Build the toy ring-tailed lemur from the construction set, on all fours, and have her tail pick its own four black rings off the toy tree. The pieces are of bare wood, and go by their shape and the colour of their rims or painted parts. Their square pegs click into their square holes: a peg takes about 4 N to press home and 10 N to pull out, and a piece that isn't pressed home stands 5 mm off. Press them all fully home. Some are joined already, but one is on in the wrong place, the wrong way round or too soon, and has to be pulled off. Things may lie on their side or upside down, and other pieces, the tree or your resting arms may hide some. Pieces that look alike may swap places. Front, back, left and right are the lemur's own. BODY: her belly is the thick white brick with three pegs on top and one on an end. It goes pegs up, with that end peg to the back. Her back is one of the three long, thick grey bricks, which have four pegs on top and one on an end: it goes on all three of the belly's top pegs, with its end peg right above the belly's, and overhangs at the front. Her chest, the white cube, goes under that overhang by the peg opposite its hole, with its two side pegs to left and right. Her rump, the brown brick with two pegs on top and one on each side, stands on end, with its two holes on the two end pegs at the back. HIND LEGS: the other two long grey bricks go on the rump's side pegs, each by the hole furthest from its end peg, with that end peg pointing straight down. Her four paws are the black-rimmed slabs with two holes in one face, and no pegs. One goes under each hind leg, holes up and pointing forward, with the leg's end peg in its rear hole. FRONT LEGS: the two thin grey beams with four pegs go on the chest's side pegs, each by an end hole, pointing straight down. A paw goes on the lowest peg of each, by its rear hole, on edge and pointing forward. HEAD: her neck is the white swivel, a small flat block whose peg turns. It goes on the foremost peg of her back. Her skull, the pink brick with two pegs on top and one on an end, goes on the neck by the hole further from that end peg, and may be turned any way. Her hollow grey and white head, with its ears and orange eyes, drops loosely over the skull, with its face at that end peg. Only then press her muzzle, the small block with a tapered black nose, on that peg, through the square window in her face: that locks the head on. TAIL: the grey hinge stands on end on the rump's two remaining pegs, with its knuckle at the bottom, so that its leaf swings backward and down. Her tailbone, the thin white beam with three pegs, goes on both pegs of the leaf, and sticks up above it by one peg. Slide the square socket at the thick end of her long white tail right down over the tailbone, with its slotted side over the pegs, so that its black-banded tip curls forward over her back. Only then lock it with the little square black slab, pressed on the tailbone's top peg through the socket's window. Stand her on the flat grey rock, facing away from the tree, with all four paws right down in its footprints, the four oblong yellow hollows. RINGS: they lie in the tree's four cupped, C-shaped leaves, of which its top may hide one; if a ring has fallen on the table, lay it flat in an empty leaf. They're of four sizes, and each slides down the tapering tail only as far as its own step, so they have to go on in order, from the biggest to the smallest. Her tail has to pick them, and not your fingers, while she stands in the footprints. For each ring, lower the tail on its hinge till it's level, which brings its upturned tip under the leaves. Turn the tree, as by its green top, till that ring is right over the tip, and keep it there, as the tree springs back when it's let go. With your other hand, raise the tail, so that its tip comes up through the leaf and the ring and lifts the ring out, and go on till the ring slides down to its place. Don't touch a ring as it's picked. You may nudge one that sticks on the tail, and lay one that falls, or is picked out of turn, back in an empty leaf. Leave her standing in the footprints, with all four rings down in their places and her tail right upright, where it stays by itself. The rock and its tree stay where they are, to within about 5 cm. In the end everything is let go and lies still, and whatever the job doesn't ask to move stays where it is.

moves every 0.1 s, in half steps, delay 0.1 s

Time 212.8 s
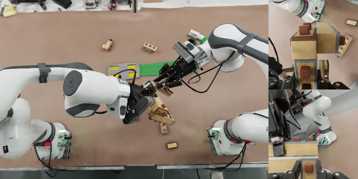C570 R524669313417533455469540586031e633596248 L520664296563577514439559448031e367593265

R480544446497488492490 L559414551521508475490
R479546442497488491490 L562410554522508473490
R478548440497486491490 L565404555524508472490
R477550436498486490490 L568400558523508470490
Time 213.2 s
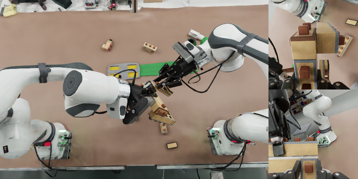C570 R524669313417533455469540586031e633596248 L520664296563576514439560448032e367593265

R479552435498486490490 L568400558523508470490
R479552435498486490490 L566402559523508470490
R479552435498486490490 L566404559521506471490
R479552435498486490490 L566404559521506471490
